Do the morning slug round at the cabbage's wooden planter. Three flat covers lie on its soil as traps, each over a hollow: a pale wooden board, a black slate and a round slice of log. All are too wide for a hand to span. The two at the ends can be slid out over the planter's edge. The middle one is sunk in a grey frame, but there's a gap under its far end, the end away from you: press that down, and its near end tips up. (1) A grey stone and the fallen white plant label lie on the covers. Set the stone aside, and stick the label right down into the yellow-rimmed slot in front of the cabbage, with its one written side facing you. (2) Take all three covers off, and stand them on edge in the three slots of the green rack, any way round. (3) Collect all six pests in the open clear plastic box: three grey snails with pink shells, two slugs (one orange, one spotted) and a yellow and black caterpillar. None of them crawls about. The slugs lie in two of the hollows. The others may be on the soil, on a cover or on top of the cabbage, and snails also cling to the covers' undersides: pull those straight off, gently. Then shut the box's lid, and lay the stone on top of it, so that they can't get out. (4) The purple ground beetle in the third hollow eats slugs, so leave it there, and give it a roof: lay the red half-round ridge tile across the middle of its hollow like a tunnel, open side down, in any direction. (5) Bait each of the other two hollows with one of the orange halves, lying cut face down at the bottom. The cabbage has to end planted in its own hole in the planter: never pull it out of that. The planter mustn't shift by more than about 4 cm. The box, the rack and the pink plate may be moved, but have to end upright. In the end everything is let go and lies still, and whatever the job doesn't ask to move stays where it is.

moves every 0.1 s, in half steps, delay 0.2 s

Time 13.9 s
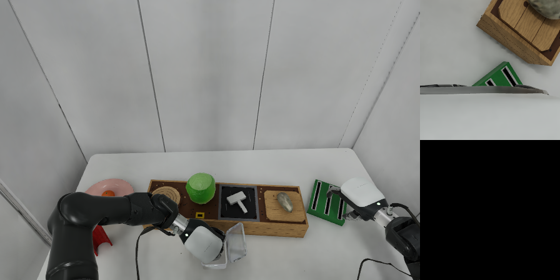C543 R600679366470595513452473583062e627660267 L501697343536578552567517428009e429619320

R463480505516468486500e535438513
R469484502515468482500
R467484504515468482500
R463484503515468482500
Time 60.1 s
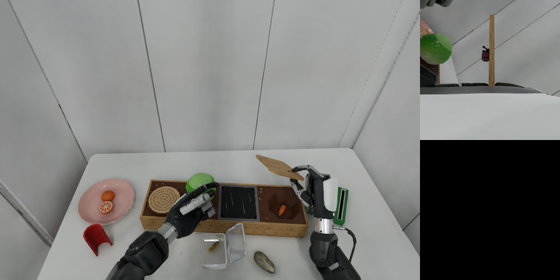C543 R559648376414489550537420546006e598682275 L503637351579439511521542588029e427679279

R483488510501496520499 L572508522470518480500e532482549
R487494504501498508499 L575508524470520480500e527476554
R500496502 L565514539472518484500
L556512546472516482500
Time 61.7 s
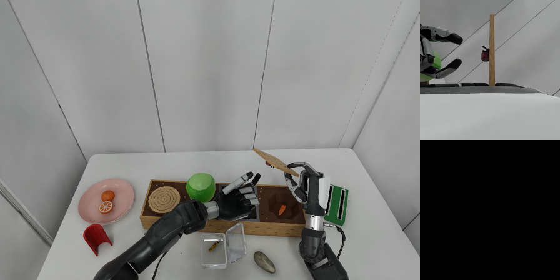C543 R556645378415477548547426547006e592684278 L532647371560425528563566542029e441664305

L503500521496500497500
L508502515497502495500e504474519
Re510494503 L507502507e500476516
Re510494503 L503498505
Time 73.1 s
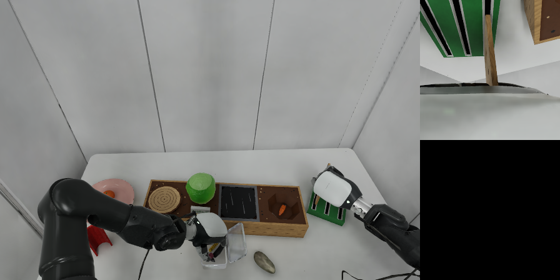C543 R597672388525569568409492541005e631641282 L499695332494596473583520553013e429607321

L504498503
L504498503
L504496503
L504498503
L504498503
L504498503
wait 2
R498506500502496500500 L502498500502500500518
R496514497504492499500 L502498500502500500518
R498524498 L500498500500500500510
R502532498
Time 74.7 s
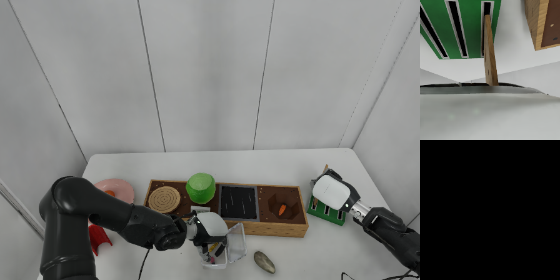C543 R596676389523567571408492538005e629644283 L500695332495596472582519553020e430606321

R500504498 L502458502
R502502498 L498458502
L496464501e507456495
Re497510494 L496470501e511458495
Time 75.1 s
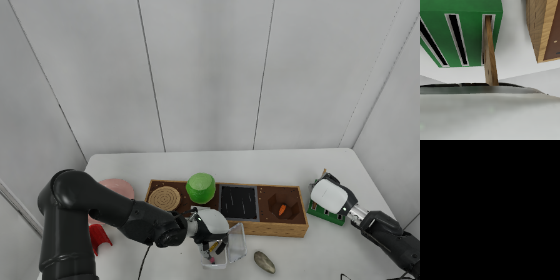C543 R596680388523568570408492538005e628646283 L501690332495596473583519553020e432601321

Re497512494 L497480504
L498484502
L492486499
L490486499e507472495
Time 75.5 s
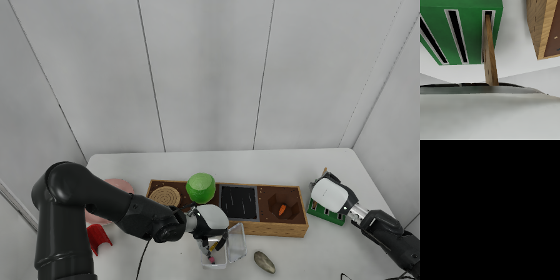C543 R596679389523567570408492538005e628647283 L500685332495596473583519553020e433594320

L488484500e509468495
L492482503
L496488499
L498494500
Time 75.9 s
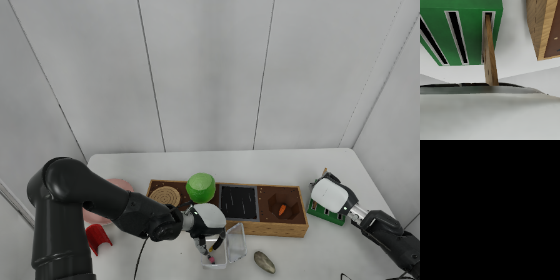C543 R596679389523567570408492538005e628647283 L498683332494596473582520553020e433591319

hold
hold
hold
R500500500500500500516 L510486517504498499540
R500500500500500500516 L519472535508496497540
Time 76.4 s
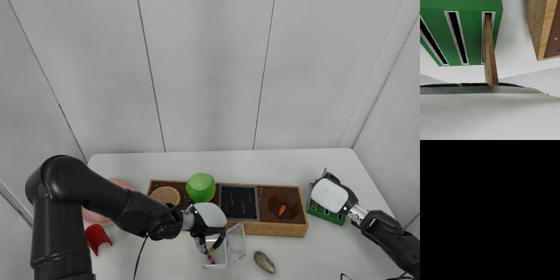C543 R596679389523567570408492538005e628647283 L498682332494596473583520553020e433589319

R500502500500500500509 L527460552511494495538
R500502500 L532456559513494496522
R500502498 L529460554510496497512e531472498
R498490488 L531460553510496497505e534472499
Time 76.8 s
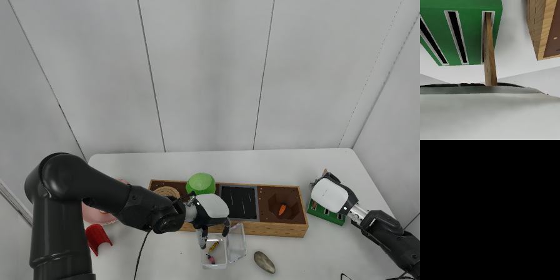C543 R596679389523567570408492538010e628647283 L502677339498597477581515556068e435587318

R495480477 L533460557513496496500
R492474473 L534458561515496496500
R492468471501504506513 L536464561513494496500
R488464468502506512513 L538466562513492494500
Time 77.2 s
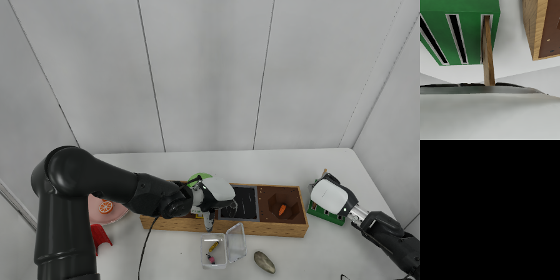C543 R595677386523567571408492538010e629646281 L507669349501599484579509560074e439583318

R484462468504506515508 L536472559511492493500
R487468478505508519500 L536480561511492493500e539502507
R487476488507510521500 L537484568511490493500e543508510
R489482494505510523500e486540484 L538488564513490494500
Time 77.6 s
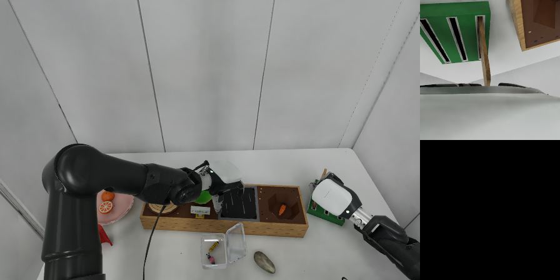C543 R592670381520567571410483541019e632645276 L513663361507599492576500565074e444583319

R484486496505510525500e482548483 L538496564513488492500
R486486496505510525500 L537506566511486491500
R486486496505510523500 L533516565509486491500
R484484496507510525500e473548488 L532528563507486491500
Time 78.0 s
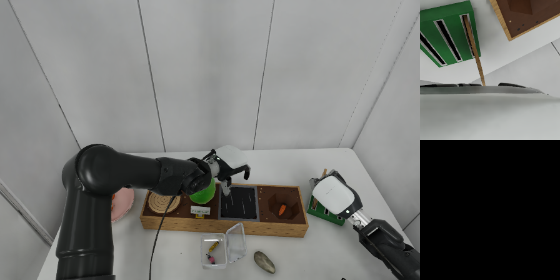C543 R590666380515567573417469545019e630651273 L520659374512599502571490570074e450586321

R480486495506510527500e465558487 L530540563508484489500
R478490495504510527500 L526548560508482489500
R466494495502506527500 L523560552505484491500e547572510
R456494498502504529500 L522570545503486492500e550576507
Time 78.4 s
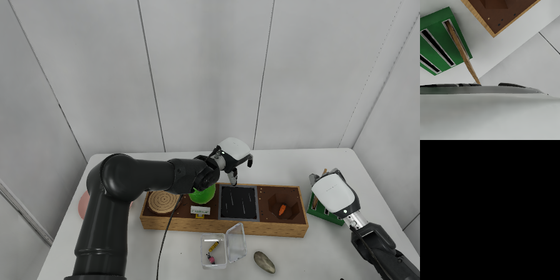C543 R587662380509566575426453549019e625660272 L525662387519598511562480576074e457595324

R458496498500504526500e444562498 L520562533503490494500
R444504498498500528500e430572498 L514558512501494496500
R432510497498498532500 L510558497
R438512498498498526500 L505548497
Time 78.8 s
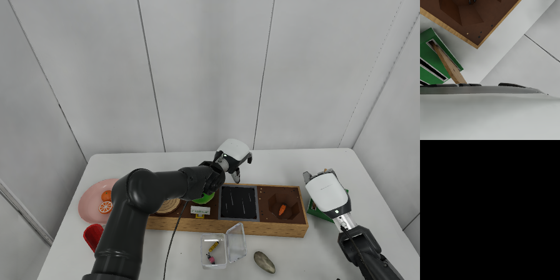C543 R580661380500565576437441551019e618668272 L528671396523596516553474580074e464607325

R436514495498498526500 L503540496
R430516493496496530500e420554495 L503532496
R437516491496496526500e420550491 L500526498
R436520483496498530500 L501530496
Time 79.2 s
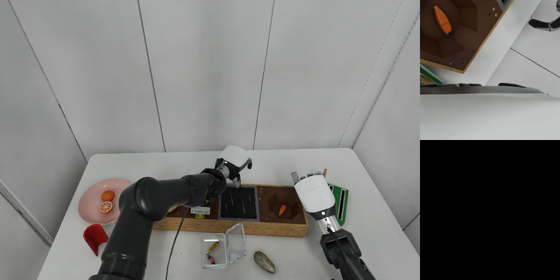C543 R568663380487565575448431550019e606678272 L528678396524596516552474581074e466614325

R438522477495500536500 L500532498
R454516482494498525500 L501526496e514514498
R455520476494498525500e429534470 L501518496e512504498
R456520468496500532500e411536458 L503510494
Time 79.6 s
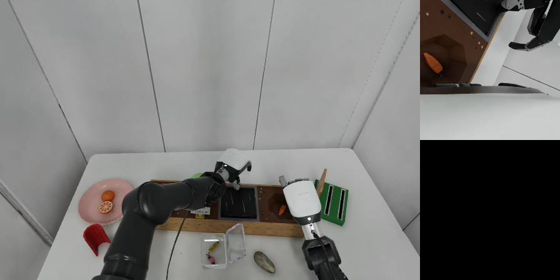C543 R556667377474563573461424551019e591687269 L528682396524596516552473581074e466617325

R445526458494502542500 L505506497
R447528458493500539500 L505504497
R468518471494500525500 L503504496
R473514476497500520500e440512466 L503506494
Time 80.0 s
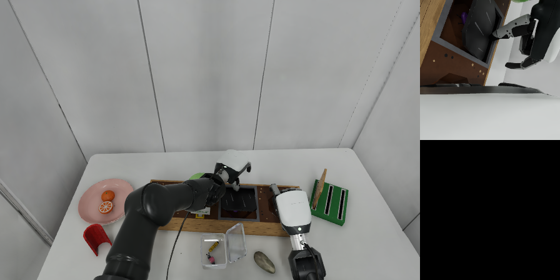C543 R547670371461558572477419553019e577692262 L528683397524596517552473581074e468617325

R475512478497502522500e434510467 L503506494
R473514478497502522500 L503506494
R476512481496500518500 L503506494
R487508488497500510500 L503506494
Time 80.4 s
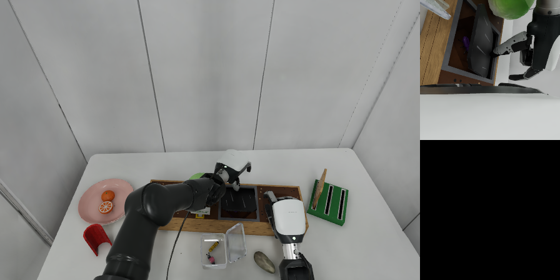C543 R542673367453553571490417555019e567695256 L528683397524596517552473581074e468617325

R489506490499500508500 L503506496
R489504490499500508500e472500486 L503504496
R485508490499500510500e470500484 L503504496
R485508490496500512500 L501504496
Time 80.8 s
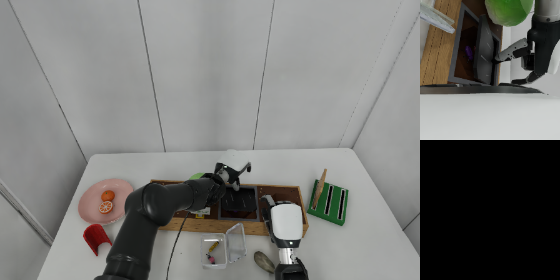C543 R540674364450550570496417556019e562695253 L528683396523596517552473581074e468617325

R487506488499500510500 L501504496
R489508490499500508500 L503504496e510494499
R495506495 Le508494499
R496504497
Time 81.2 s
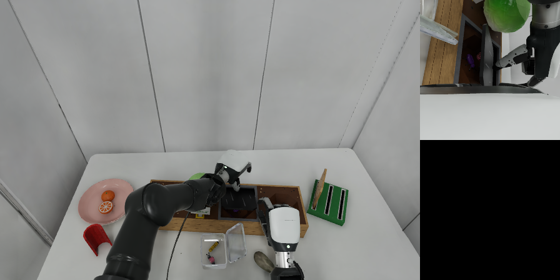C543 R537675362447547570501417556019e558695251 L528683396524596516552473581074e468617325

hold
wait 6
R490510513
R483520524
R476528531
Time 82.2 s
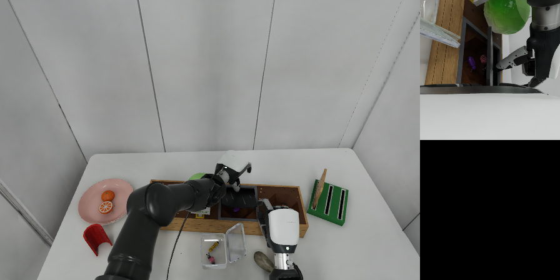C543 R537676362446547570502417556019e557695250 L528683396524596516552473581074e469617325

R475524533
R483514522500500500478
R492504511498500500478
R497498504500500498494
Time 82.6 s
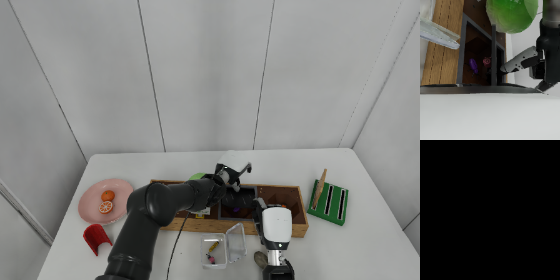C543 R533680367446547570503418557014e554695254 L528683396524596516552473581074e469617325

hold
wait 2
L498478500
L498456500
L494434503498498488500
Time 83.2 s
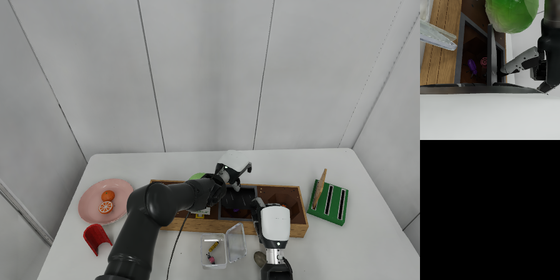C543 R533681367446547570503418557006e554695255 L529683396524596516553473581074e469616325

L488418511498496473500
R500478500 L475420517499492466500
R500458500 L469430520497488461500
R500466500 L470438516495488461500
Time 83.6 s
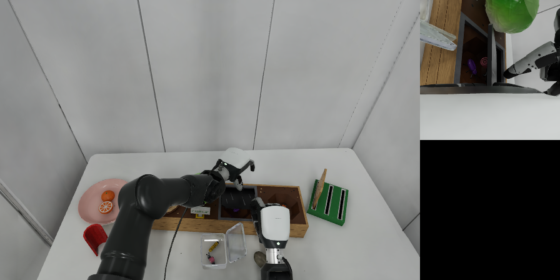C543 R533680367446547570503418557006e554694255 L530675393533594511551472581074e464611325

R500478500 L470442514495488461500
R502458500 L468440514495490461500
R502428498 L466436514493490461500
R500398498506500503500 L464432513493488461500
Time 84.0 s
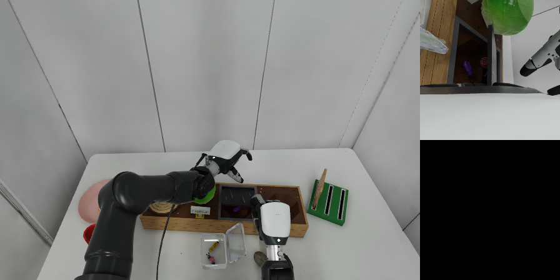C543 R532677368446549568502419559006e554694256 L528664393555583509539464585074e455609326

R501388496508500503500 L464428513495488461500
R501398496508500503500 L466432512495490461500
R501406496508500503500 L466434514493490461500e447520491
R502440498 L468442514493488463500e451528491
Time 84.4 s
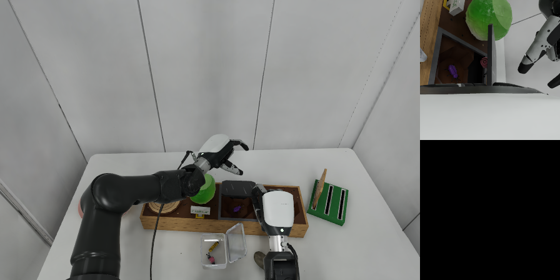C543 R532663368446550568501420560006e553694260 L525652393575566508526460588075e446610325

R502466498 L468456512494488467500
R504488499 L473474508495492477500
R505492497 L477478509495492479500
R505492497 L481474509497492479500
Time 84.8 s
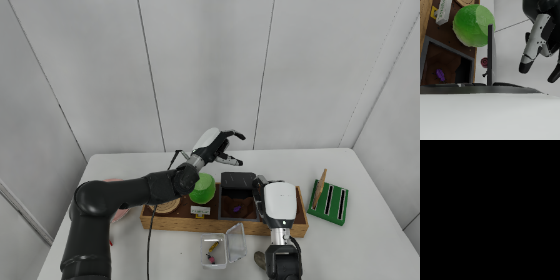C543 R531655368445548569501419558006e552693264 L522643394588548508513460591075e439614324

R502494498 L483474510498494482500e481528493
R502496498 L483480510498494484500e481532493
R502496498 L483492510497494490500
R502496498 L483496510497494492500
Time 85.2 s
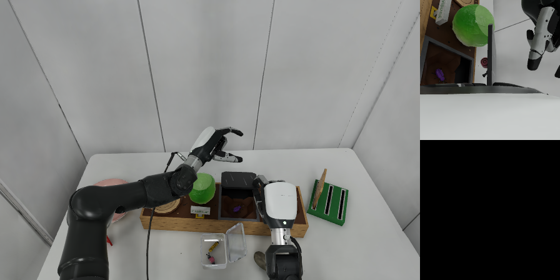C543 R532654368446548569501419558006e552693264 L521638394593536509506461592075e437617323

R502496498 L485490508497494490500
R502496498 L485482508498494486500
R502496498 L485484510499494490500e489522494
R502496498 L485492510501494496500e491518495
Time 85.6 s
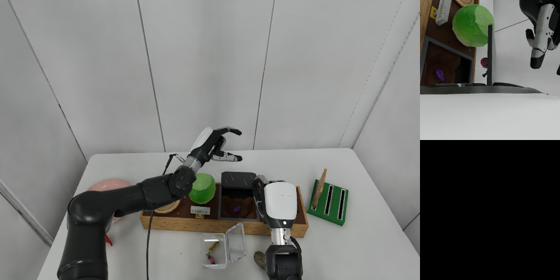C543 R532654368446548569502419558006e552693264 L520637393595530509503462593075e435620322

L486500510
L487504508
L489500509
L491498509
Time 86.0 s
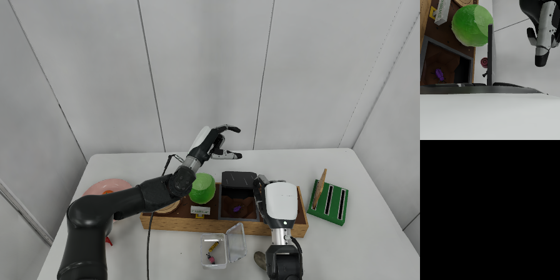C543 R532654368446547569502418558006e552693264 L519635394596526510500463593075e434623322

L491496509
L491496509
L489496509
L491496509
L491496509
L491498509
L491498509
L489496509
R510488483503494506499 L488482502501496490460
R519476466506488513499 L484468498500496482460
R534460446510484517499 L479452493500496470480
